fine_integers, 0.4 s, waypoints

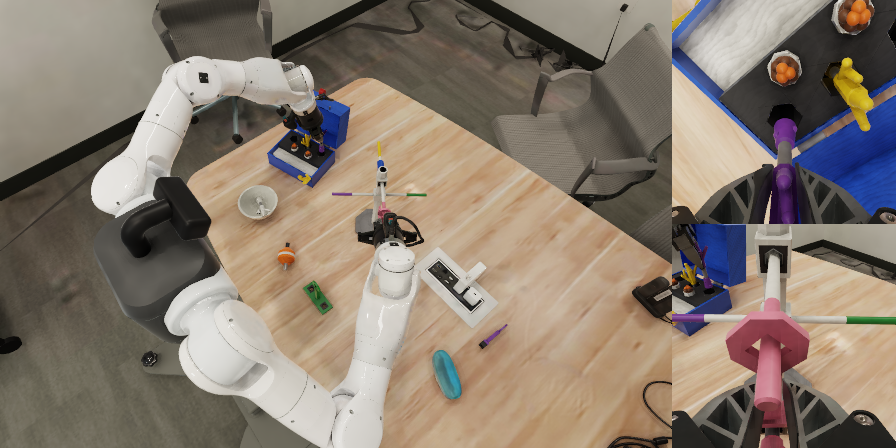R 482 -78 215, 51 68 -52, 80 -60 0, 12. L 573 334 133, 25 -9 -97, 36 93 1, 13. Camera 44 -447 1146, 31 41 -86, 79 -61 0
48220,-7804,21474,-21568,-10786,-12062,1182,57277,33423,13264,5247,28313,-565,1324

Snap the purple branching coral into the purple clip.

48278,-7891,21496,-21584,-10826,-12065,480,57176,33545,14046,5233,28339,-551,696
